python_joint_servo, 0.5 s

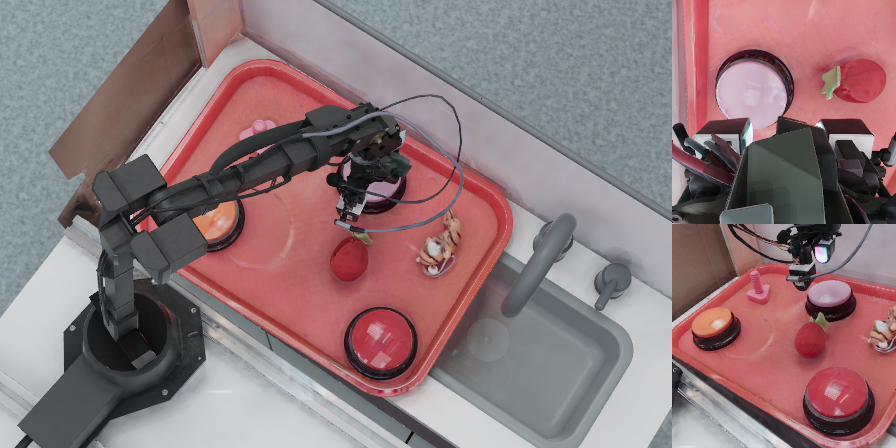R joints -16 11 17 0 62 57, 306 -86 108, 0 0 -100, -95 -30 0, 42. Camera -36 -329 1341, 22 18 -96, 64 -77 0
arm.servo_j([-0.274, 0.195, 0.291, 0.000, 1.084, 0.993])
arm.gripper.move(0.042)

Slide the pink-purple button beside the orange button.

arm.servo_j([-0.335, 0.331, 0.102, -0.005, 1.128, 0.972])
